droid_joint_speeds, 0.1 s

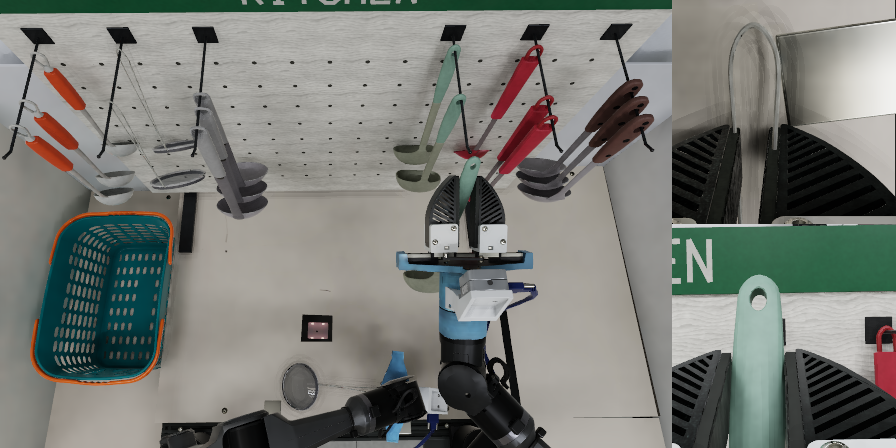R joints 42 68 -68 59 -46 -69, 362 -166 529, 91 -1 41, -1 -100 -1, 20. L joints -78 120 -91 0 64 22, 103 -122 14, 0 -3 -100, -99 15 0, 10. Camera 148 4 1021, 32 -2 -95, -2 -100 1

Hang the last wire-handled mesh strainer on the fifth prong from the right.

[0.00, 0.00, 0.00, 0.00, 0.00, 0.00, 1.00, -0.02, -0.35, 0.19, 0.02, 0.07, 0.03, 1.00]
